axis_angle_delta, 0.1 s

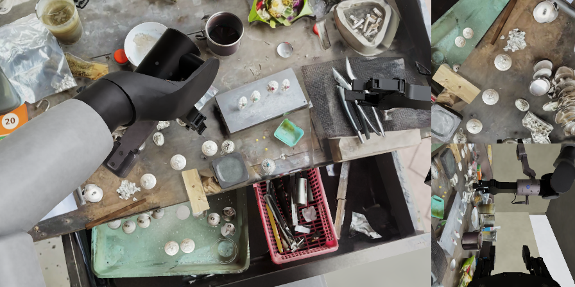R 403 -259 286, 37 93 0, 0 0 100, 41. L 461 28 194, -1 0 -100, 77 64 -1, 23. Camera 179 44 1116, 23 -6 -97, -26 -96 0

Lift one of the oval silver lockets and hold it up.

right position: 0.0 0.0 0.0; gripper: 4.0
left position: -0.1 -0.2 0.6; rotation: 0.01 0.15 0.99 7.0; gripper: 0.0
